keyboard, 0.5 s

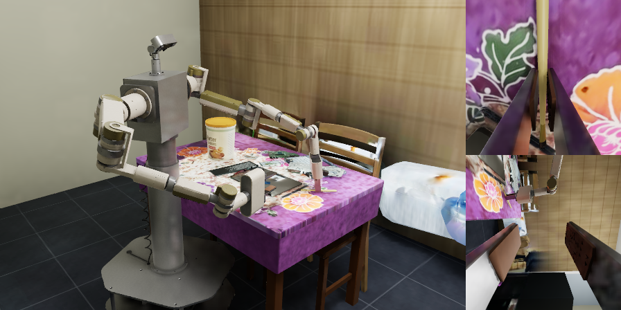R 143 608 1394, 60 1 80, 0 -100 1, 50. L 413 845 1835, 14 99 -1, -7 0 -100, 8. Camera 863, 0 34 94, 100 0 0

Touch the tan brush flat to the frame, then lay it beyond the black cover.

R> x1 L> d1 w2 z40
